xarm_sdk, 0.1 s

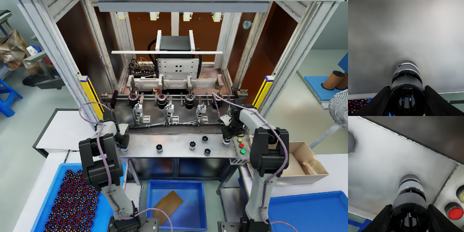R 434 -210 80, 12 6 -99, 45 -89 0, 34. L 357 351 71, 22 0 -97, -3 -100 -1, 34. Camera -103 60 876, 64 3 -77, 5 -100 0
right.set_servo_cartesian([433.9, -209.9, 79.7, 179.7, -7.8, 26.9])
right.set_gripper_position(321)
left.set_servo_cartesian([356.9, 350.9, 71.0, -179.6, -12.9, -1.7])
left.set_gripper_position(322)

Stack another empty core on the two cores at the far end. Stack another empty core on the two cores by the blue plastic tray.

right.set_servo_cartesian([436.3, -212.2, 76.1, 180.0, -9.2, 27.5])
right.set_gripper_position(254)
left.set_servo_cartesian([360.4, 351.1, 75.4, -180.1, -15.4, -2.6])
left.set_gripper_position(223)
